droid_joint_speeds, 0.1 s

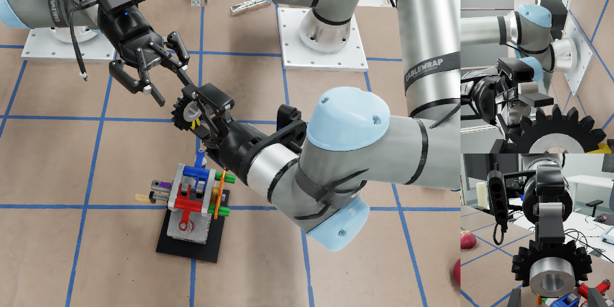R joints 98 -86 143 -218 -58 -13, 460 -38 299, 74 61 -28, 65 -76 5, 54. L joints -97 -131 -55 -152 45 -103, 493 -9 298, -74 -63 -24, 21 12 -97, 78. Camera 866 18 799, -50 6 -87, 2 100 6

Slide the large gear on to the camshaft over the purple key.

[-0.01, 0.00, 0.00, 0.00, 0.01, 0.00, 0.38, 0.00, 0.00, 0.00, 0.00, 0.00, 0.00, 0.25]
